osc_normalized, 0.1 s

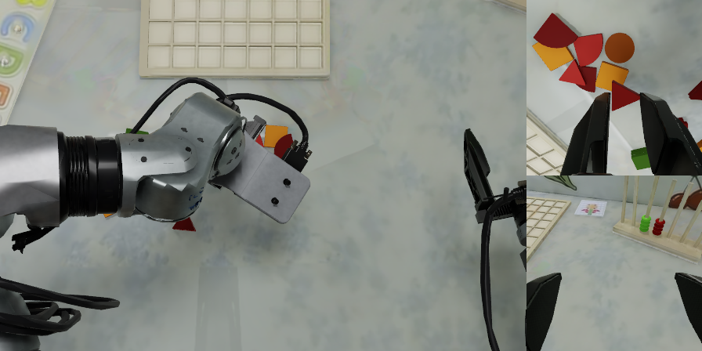R 275 -232 110, 93 19 -32, 20 -98 -1, 82. L 244 51 44, -1 -4 -100, -86 52 -1, 21. Camera 151 5 686, 13 1 -99, 3 -100 0

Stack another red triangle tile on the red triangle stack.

[0.000, 0.000, 0.000, 0.000, 0.000, 0.000, -1.00, -0.032, 0.033, 0.000, -0.001, 0.004, -0.045, 0.77]
